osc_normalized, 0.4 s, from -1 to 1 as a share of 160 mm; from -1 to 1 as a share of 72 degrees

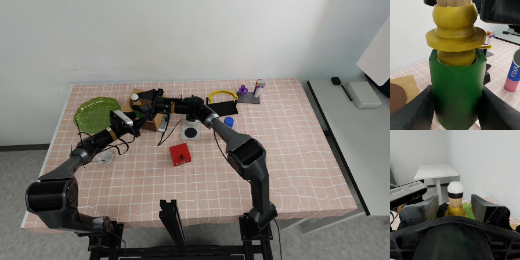R 392 138 329, 25 97 -6, 97 -25 -3, 55. L 388 140 246, 67 -72 -17, -72 -69 5, 39. Camera -158 -44 950, 55 -3 -83, -6 -100 0

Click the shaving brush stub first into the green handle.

[-0.007, 0.005, 0.000, 0.000, -0.001, 0.004, 0.42, 0.000, 0.000, 0.000, 0.000, 0.000, 0.000, 0.47]
